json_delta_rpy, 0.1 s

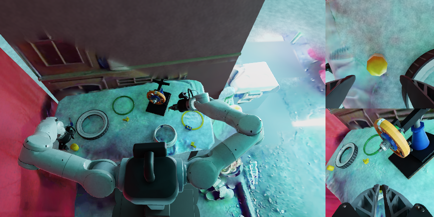R 459 -122 229, 29 70 -66, 50 -70 -51, 7. L 308 539 95, 1 -1 -100, 99 -16 1, 72. Camera -169 -33 1320, 50 -3 -86, -5 -100 0

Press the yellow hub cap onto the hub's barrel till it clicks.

{"right": {"grip": 0.00}, "left": {"position": {"x": 0.2, "y": 0.0, "z": 0.3}, "grip": 0.88}}
